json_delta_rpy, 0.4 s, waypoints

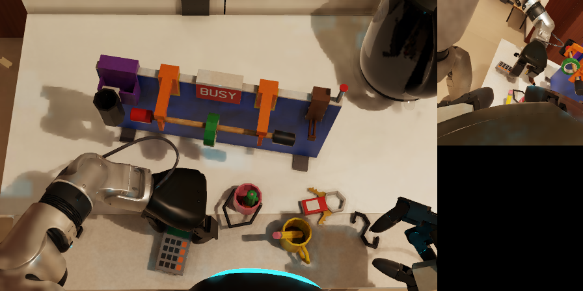R 199 -170 187, -6 94 -32, 87 21 44, 34, tips -30 63 127, -28 104 123, -56 44 54. L 229 92 33, -15 6 -99, -13 -99 -4, 42, tips 8 60 132, 5 110 136, 43 41 59. Camera 16 30 871, 40 2 -92, 10 -100 2

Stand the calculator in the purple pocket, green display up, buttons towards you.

{"right": {"position": {"x": -0.1, "y": 0.2, "z": -0.1}, "grip": 0.31, "thumb": {"thumb_x": 0.0, "thumb_y": -0.1, "thumb_z": 0.0}, "index": {"index_x": 0.0, "index_y": 0.1, "index_z": 0.0}}, "left": {"position": {"x": 19.5, "y": 29.1, "z": 129.8}, "rotation": {"roll": -11.2, "pitch": -29.3, "yaw": 6.4}, "grip": 0.29, "index": {"index_x": 0.0, "index_y": 0.1, "index_z": 0.0}, "middle": {"middle_x": 0.0, "middle_y": 0.0, "middle_z": -0.1}}}
